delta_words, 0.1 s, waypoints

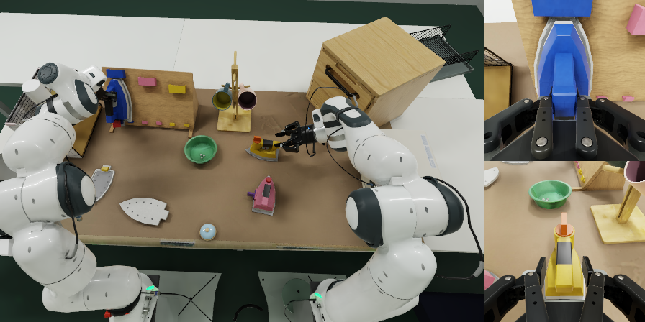R 157 930 605, -85 52 13, 15 0 99, 49. L -547 863 766, 5 87 49, 100 -1 -9, 25. Camera 1046, 1 88 48, 100 -1 0

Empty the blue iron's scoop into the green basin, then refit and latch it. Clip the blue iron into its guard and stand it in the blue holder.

R up 1 tipaway 0 open 1 L left 2 down 6 away 12 tipaway 4 close 25
